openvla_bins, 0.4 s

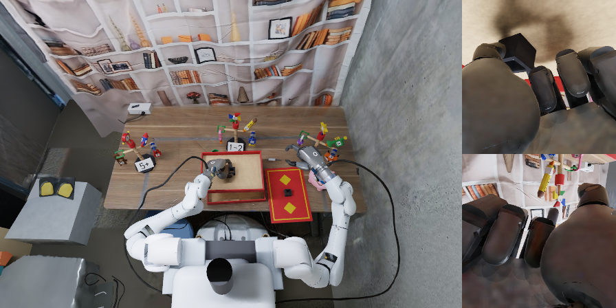R 268 6 1223, -64 -4 77, 1 100 5, 38, tips -40 -141 234, -38 -188 234, -9 -140 134, 11 -142 126, 27 -153 114. L -2 91 1364, 52 40 76, -16 -83 54, 34, tips -41 147 228, -41 192 229, -13 148 138, 9 151 137, 24 157 120. Camera 1416, -2 -47 -88

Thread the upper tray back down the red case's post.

128 128 128 128 128 128 97 128 128 128 128 128 128 128 128 128 128 128 128 128 128 128 132 133 128 127 124 122 0 128 128 128 128 128 128 128 128 128 128 128 128 128 128 128
